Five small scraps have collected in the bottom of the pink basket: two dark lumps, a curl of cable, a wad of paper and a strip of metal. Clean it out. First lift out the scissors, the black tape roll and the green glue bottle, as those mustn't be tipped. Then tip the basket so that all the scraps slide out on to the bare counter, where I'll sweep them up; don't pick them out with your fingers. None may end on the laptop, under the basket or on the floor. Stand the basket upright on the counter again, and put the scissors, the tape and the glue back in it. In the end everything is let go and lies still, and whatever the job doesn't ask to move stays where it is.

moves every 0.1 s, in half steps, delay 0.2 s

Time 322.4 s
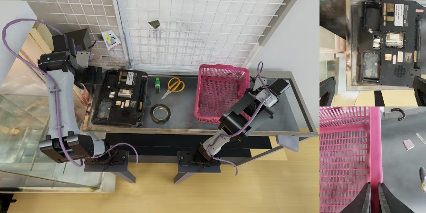C562 R625696375512575565598503479008 L431651366502589546600499497090

R466534496498498520493
R467538494498498522493
R468540494496496522493
R468544494496496522493
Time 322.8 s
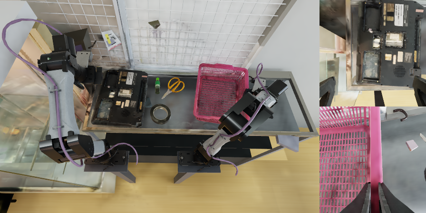C562 R624697375511574567598505479008 L431651366502589546600499497090

R471542491494496521493
R472538489495498519493
R472532489493498517493
R472530489493498517493
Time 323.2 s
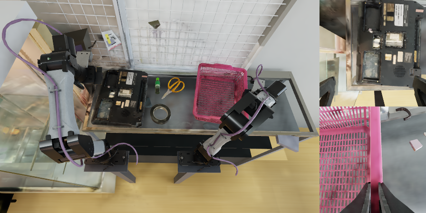C562 R623698376509573567597508479008 L431651366502589546600499497090

R474530487493498517493
R474530487493496517493
R474528487493496515493
R475522490494498513493
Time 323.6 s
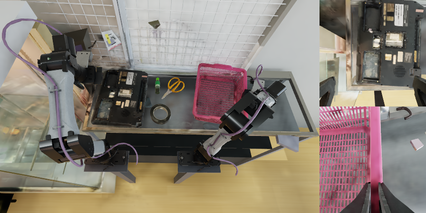C562 R623699376508574567597509479008 L431651366502589546600499497090

R479512492496498511493
R485508493496498509493
R487506494497500508493
R489504496497500508493
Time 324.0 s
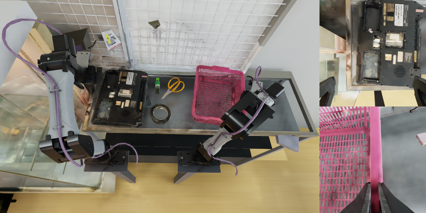C562 R621702375505575566597511480008 L431651366502589546600499497090

R491504494497500506493
R493504495497500506493
R494504497
R496502497
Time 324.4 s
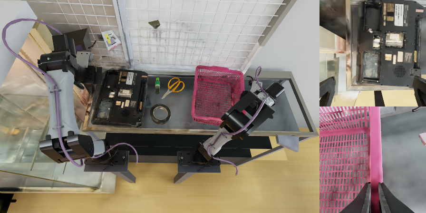C562 R621702375504575566597512481008 L431651366502589546600499497090

R498502498
hold
hold
hold
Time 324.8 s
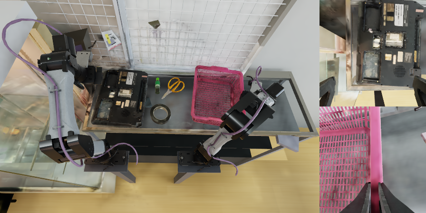C562 R620702375503575566597513481008 L431651366502589546600499497090

hold
hold
R502502498
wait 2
R502502498500502500539
R502502498500502500539
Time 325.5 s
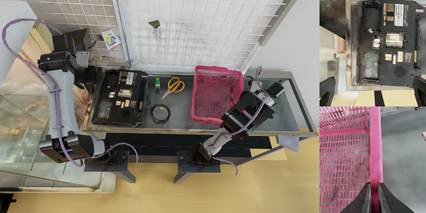C562 R620702375502575566597514481008 L431651366502589546600499497090

R506500501501500496528
R511496506503500492500
R513494506504498491500
R513494506504498491500
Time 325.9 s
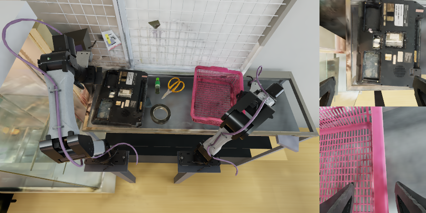C562 R618703374500577564596517479046 L431651366502589546600499497090

R515464505503498492500
R516432503503500494500
R514392500501498494500
R508364499497498493500
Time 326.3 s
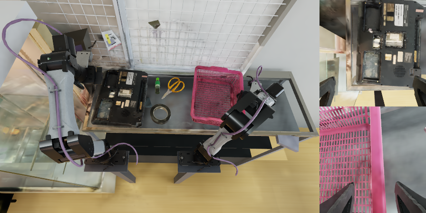C562 R619702374501576565597516479046 L431651366502589546600499497090

R475362490493498495500
R442374484488498498500
R409416474485498503500
R395448473485500505500
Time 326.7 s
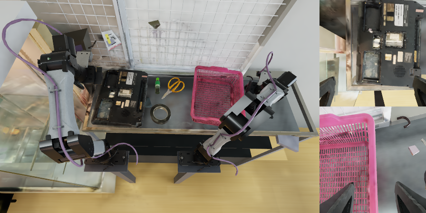C562 R621681376505576565597511480046 L431651366502589546600499497090

R402472470485502505500
R406484467485504503500
R408490468485506503500
R414490469487506502500
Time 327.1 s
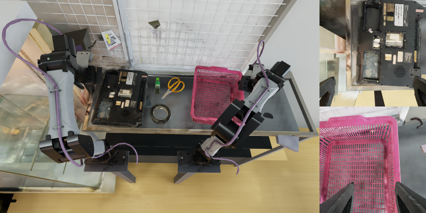C562 R608675375503579561598510483046 L431651366502589546600499497090

R414488469489506502500
R416488469490508500500
R418490469490508500500
R418490469490508500500
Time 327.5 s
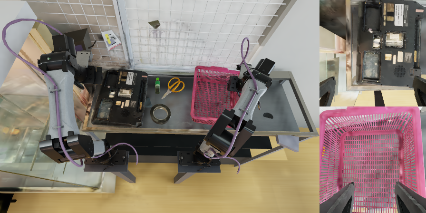C562 R592673372501583556598510483046 L431651366502589546600499497090

R420490468490510500500
R422492468490510500500
R423492466490510500500
R423492466488510500500
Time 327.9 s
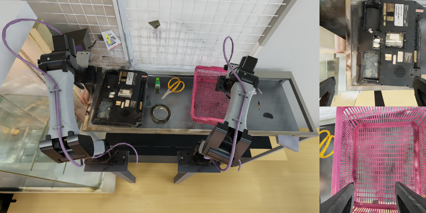C562 R577672370501585552598508484046 L431651366502589546600499497090

R429492467488512500500
R429492467488512500500
R429488467490514500500
R432482470492514499500
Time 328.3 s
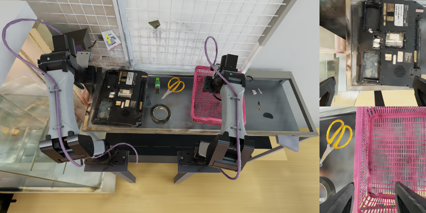C562 R562672367500589546599508485046 L431651366502589546600499497090

R434476472496514499500
R434472474496514497500
R437476477496514497500
R437478477494514497500
